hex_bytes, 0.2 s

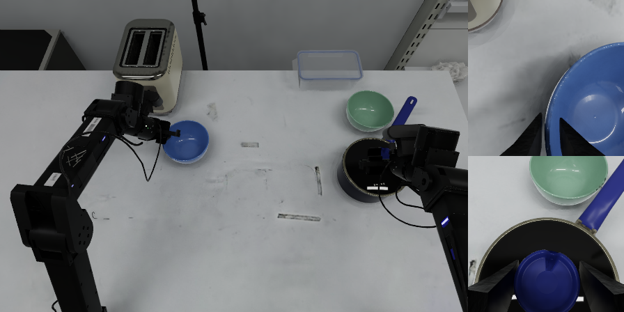R 340 668 329, -2 78 63, 100 0 2, 56. L -211 739 436, 32 89 31, 92 -22 -33, 14. Camera 795, -3 89 45, 100 3 0

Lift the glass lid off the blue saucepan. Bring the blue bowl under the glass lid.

7FF7FC7F97FE808808D4B8028047F27F5801808FFF
